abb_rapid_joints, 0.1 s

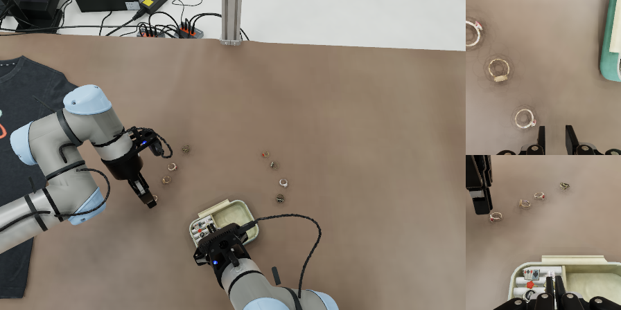R joints 8 -58 91 -49 57 47, 351 6 68, 62 34 -71, 49 -87 1, 6. L joints -43 -125 -76 -110 -146 -7, 425 172 45, -40 -29 -87, -69 -52 50, 23. Camera 211 -28 844, 40 -1 -92, 3 -100 3
T_ROB_R: MoveAbsJ [8.1,-58.3,91.2,-48.6,56.9,47.4], vmax, fine, tool0;
T_ROB_R: g_MoveTo 5.6;
T_ROB_L: MoveAbsJ [-42.7,-125.2,-75.8,-110.2,-145.9,-7.4], vmax, fine, tool0;
T_ROB_L: g_MoveTo 23.4;

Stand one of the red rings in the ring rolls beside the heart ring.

T_ROB_R: MoveAbsJ [8.0,-58.3,90.9,-48.1,57.0,47.5], vmax, fine, tool0;
T_ROB_R: g_MoveTo 0.4;
T_ROB_L: MoveAbsJ [-42.8,-125.2,-75.8,-110.2,-145.9,-7.3], vmax, fine, tool0;
T_ROB_L: g_MoveTo 23.0;
